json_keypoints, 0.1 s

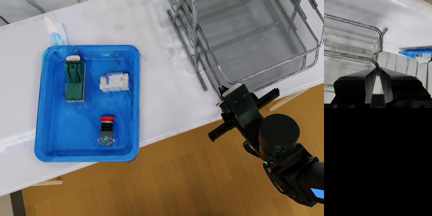R 415 -158 108, 91 16 -39, -25 95 -19, 6. L 248 253 249, 99 0 -15, -1 100 -3, 86. Camera 278 34 749, 22 -7 -97, -32 -95 0
{"right": {"points": [306.0, -177.0, 155.4, 417.9, -170.0, 110.8, 411.4, -145.4, 105.8]}, "left": {"points": [129.2, 252.2, 266.6, 247.4, 305.3, 247.1, 248.3, 199.8, 250.6]}}

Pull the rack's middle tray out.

{"right": {"points": [270.9, -180.8, 155.9, 382.2, -173.1, 110.7, 377.5, -154.1, 106.8]}}
